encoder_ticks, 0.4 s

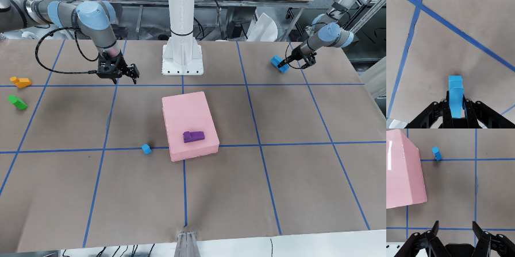R joints 32 -78 129 -100 111 67, 329 -274 172, 0 0 -100, -1 -100 0, 87. L joints -10 -52 -98 -175 -115 -115, 75 643 34, -30 -17 -94, 50 -87 0, 31. Camera 861 -12 789, -42 6 -91, 5 100 5
2412,1156,3514,905,3312,2808,87,1933,1455,934,59,745,740,31

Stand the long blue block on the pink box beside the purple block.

2412,1156,3514,905,3312,2808,87,1889,1485,871,105,708,769,0
